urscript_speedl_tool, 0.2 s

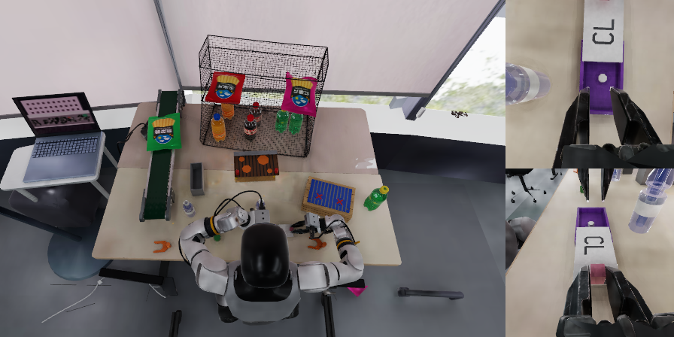R 178 1086 371, -91 42 -3, -4 -1 100, 14. L 45 1066 370, 53 85 5, 7 1 -100, 19. Camera 1126, 2 86 51, 100 -2 0

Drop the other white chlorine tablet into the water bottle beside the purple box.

speedl(in_tool([0.000, 0.000, 0.000, 0.00, 0.00, 0.00]), a=5) # right
rq_move(255) # right
speedl(in_tool([0.004, 0.006, 0.012, -0.01, 0.01, 0.03]), a=5) # left
rq_move(195) # left
